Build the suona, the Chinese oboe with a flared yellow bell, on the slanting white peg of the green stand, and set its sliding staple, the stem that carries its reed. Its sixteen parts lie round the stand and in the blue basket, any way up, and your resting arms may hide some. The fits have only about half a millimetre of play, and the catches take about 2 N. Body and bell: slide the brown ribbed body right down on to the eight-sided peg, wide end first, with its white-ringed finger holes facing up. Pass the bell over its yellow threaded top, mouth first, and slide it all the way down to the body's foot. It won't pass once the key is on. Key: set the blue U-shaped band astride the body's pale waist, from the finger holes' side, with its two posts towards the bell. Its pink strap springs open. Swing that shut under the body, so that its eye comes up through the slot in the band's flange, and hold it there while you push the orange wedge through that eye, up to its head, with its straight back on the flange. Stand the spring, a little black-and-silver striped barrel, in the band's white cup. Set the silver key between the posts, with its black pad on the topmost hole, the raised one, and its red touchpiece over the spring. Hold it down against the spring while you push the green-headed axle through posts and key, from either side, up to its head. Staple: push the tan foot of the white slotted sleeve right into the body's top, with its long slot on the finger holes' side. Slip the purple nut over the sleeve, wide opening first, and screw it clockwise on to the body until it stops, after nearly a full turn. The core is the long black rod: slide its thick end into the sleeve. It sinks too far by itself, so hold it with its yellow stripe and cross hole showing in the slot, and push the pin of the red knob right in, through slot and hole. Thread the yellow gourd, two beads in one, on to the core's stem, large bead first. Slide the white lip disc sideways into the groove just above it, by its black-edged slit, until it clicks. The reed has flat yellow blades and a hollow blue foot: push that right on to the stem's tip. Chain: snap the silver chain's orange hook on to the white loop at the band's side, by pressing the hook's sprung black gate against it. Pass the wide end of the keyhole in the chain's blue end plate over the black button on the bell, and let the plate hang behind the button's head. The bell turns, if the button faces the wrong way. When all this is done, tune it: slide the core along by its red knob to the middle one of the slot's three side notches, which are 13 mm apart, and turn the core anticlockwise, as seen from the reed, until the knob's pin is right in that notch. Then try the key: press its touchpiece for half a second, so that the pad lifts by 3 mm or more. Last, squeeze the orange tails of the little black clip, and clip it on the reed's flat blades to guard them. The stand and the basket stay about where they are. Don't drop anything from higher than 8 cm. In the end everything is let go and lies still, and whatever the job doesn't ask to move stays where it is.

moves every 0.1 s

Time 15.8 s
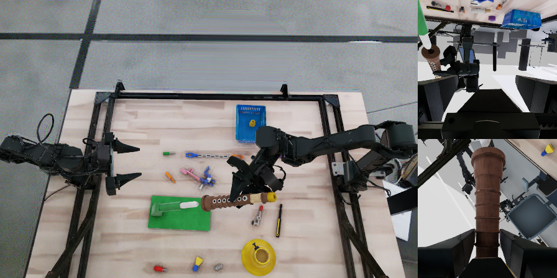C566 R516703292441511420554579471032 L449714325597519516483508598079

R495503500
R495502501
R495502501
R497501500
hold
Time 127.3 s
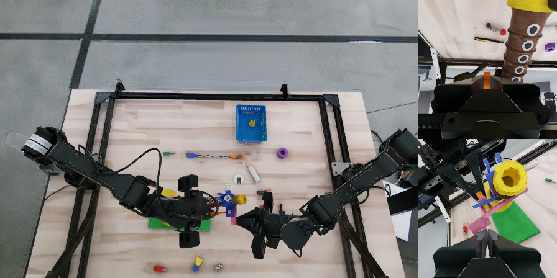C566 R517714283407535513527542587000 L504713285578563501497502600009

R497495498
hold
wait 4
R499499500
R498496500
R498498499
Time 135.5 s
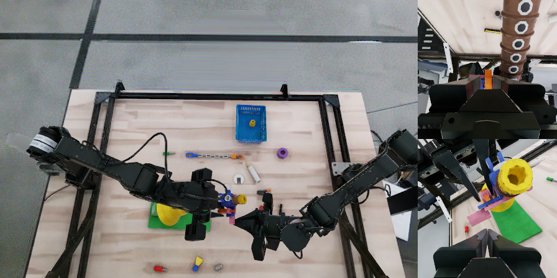C566 R517714282407535512527543586000 L510708286577562487510508599017

hold
hold
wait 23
R506498500 L496497500
R511496498 L492495501
R515496498 L490493501
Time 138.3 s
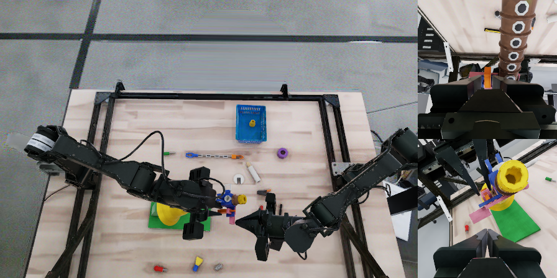C566 R520713281407535512527542586000 L509707286577562487510508599015

R515496498 L490493502
R509498499 L494496502
R504499499497500500500 L493496502
R502501499495500500500 L490493501
R503502497494501500500 L488492501
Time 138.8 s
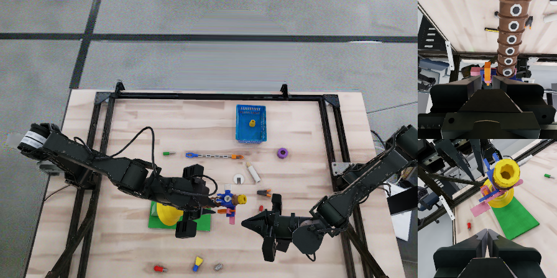C566 R523712281407535511528546584000 L504703287577562487510508599015

R502501498496501500500 L491494501
R500504496491501500500 L496498501
R498508494485502500500
R497510493481503500500
R497511493482503500500
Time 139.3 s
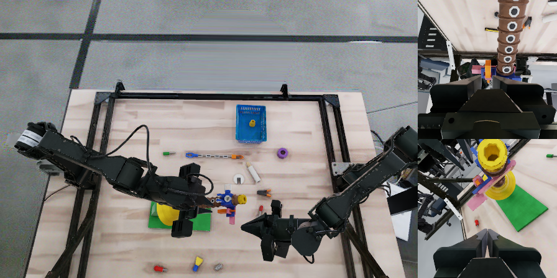C566 R523715278407537507531563571000 L503702287577562487510508599015

R497510493481503500500
R497510493481503500500
R497511494481503499500
R498510494481503499500
R498510494481504499523
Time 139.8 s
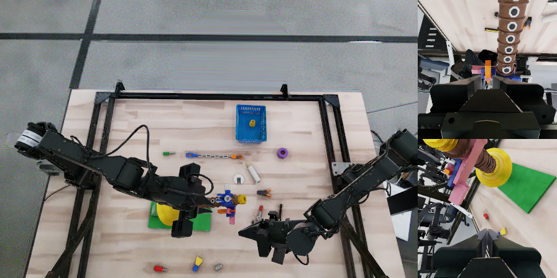C566 R521721276408539500535582546002 L503702287577562487510508599015

R498510493481504499523
R498510493481503498517
R499511493481503498500
R498511493481503498500
R498511494481504498500
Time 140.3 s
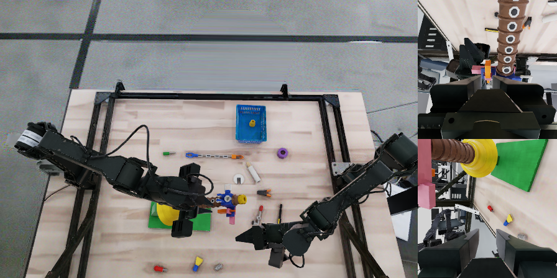C566 R520726273409541494540591514022 L503702287577562487510508599015

R498511493482504497500
R499511493482504496500
R498510493481504496500
R498510493481504497500
R498510493482504496500
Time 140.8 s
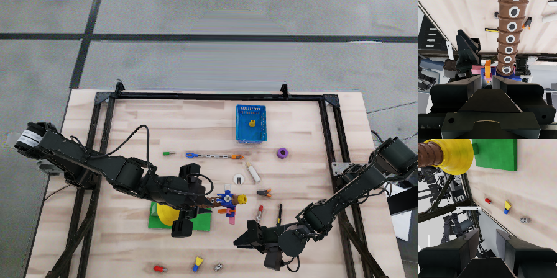C566 R520732269411543487545588482022 L503702287577562487510508599015

R499511493482504496500
R498511493482504496500
R498512493482504495500
R497511493481504495500
R497511493482504495500
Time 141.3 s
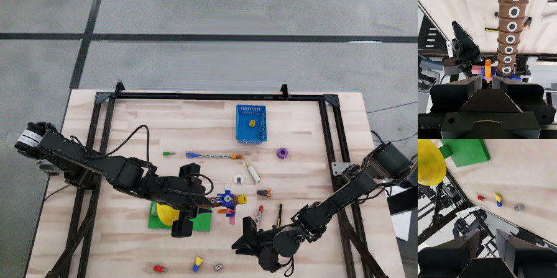C566 R519738266413545481549574453022 L503702287577562487510508599015

R497511493482505495500
R498512492482505494500
R498513492482504493500
R497512493483504494500
R498508496490503496500
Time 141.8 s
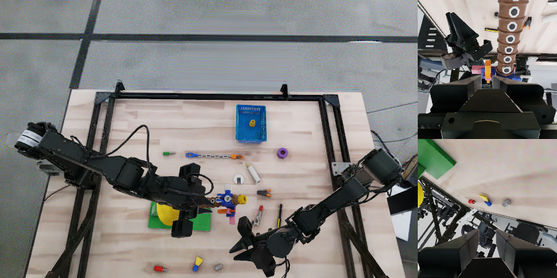C566 R518745263416547475550551430022 L503702287577562487510508599015

R498507496491503497500
R498508495489503496500
R498508496489503495500
R498508496490502496500
R499507495491502496500
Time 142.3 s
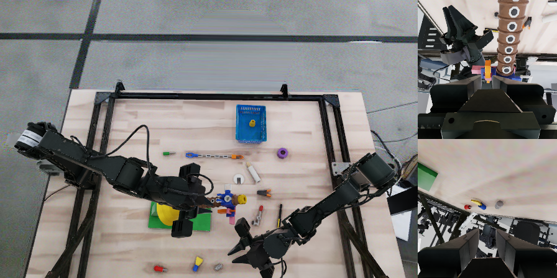C566 R517749260417548471549536420022 L503702287577562487510508599015

R499508496491503496500
R499506497492503496500
R499506497493502497500
R499505497493501497500
R499505498494502497500
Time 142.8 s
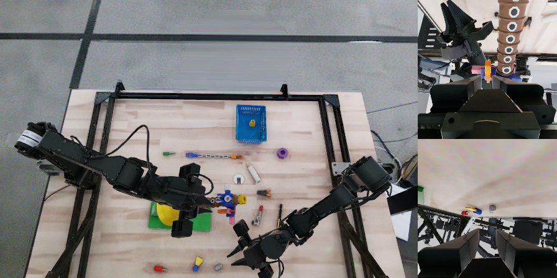C566 R517752259419549468547522415022 L503702287577562487510508599015

R499504498494502498500
R499504498495502498500
R499504498496501498500
R500503499497501498500
R500502499496501499500
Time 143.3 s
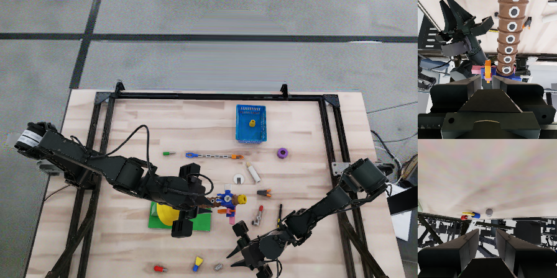C566 R517754258420550467545514412022 L503702287577562487510508599015

R499502498496501498500
R500504498496501498500
R500504499496501498500
R500504498495501498500
R499504498495501497500
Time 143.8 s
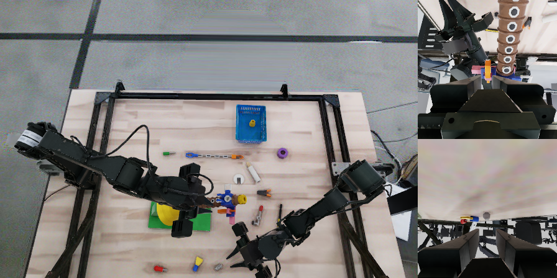C566 R517756257421550465544506410022 L503702287577562487510508599015

R499503498495502498500
R500503499496501498500
R500502500
hold
hold
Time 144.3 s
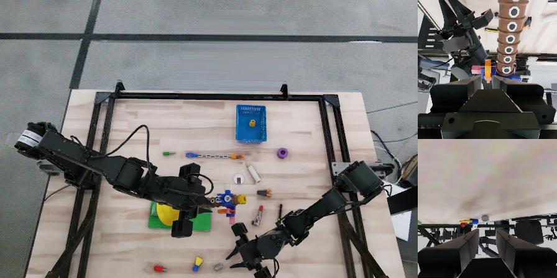C566 R516757257421550464542501409022 L503702287577562487510508599015

hold
R494504496501500501500
R489507494
R488508493
R490505495
R491505496
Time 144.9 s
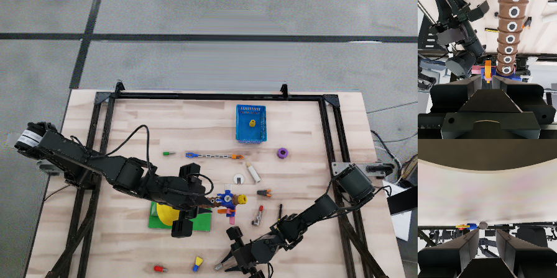C566 R512760254421550464542502409022 L503702287577562487510508599015

R493504497
R496503498
R496501498
R496502499
R496503499
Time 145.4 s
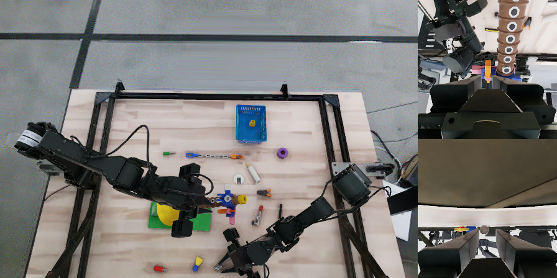C566 R510761253421550464542502409022 L503702287577562487510508599015

R496502499
R496502498
R496502499
R498501499
hold
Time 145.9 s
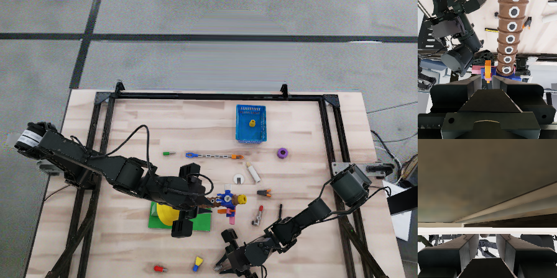C566 R508762253421550464542502409022 L503702287577562487510508599015

hold
hold
R500500499500500500478
R500501500500501500478
R500500500500501500488
R500500500500500500489
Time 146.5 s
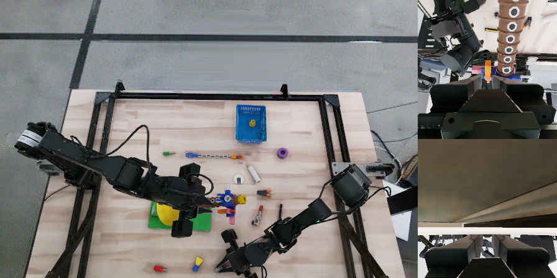C566 R508762252421550465542502409011 L503702287577562487510508599015

R500500501500500500489
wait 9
R500489501
R500478501
R501477513499504501490
R502483525499508503490
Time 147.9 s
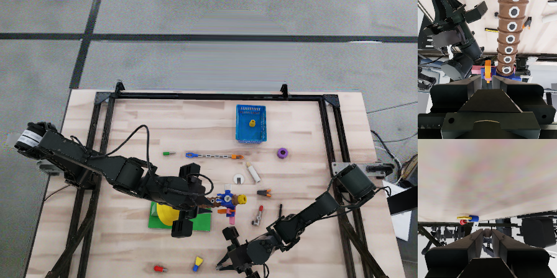C566 R509756254420550465541502409011 L503702287577562487510508599015

R504487533499511503490
R505488535499511503490
R505490532498510503490
R505491532498510504490
R505490534498511504490
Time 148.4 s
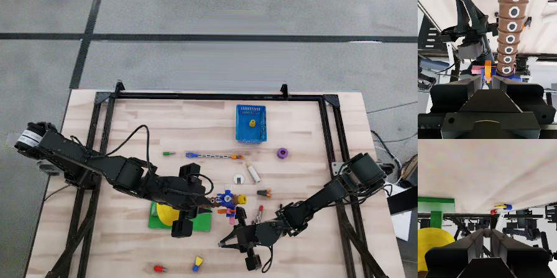C566 R511750272412543481522502402011 L503702287577562487510508599015

R506490536499511503490
R503490536499512503490
R501490537499512504490
R500490536499512504490
R499490535500512504490
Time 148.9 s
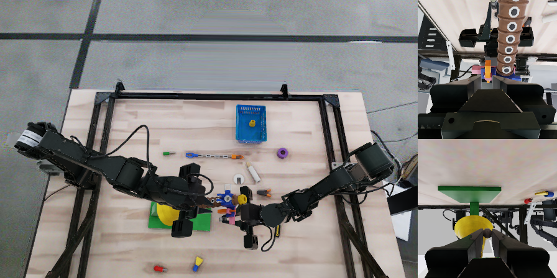C566 R512745289407538498503501400011 L503702287577562487510508599015

R497491536500512504490
R496491535500512504490
R495492535500512503490
R494492535501512503490
R493492533501511503490
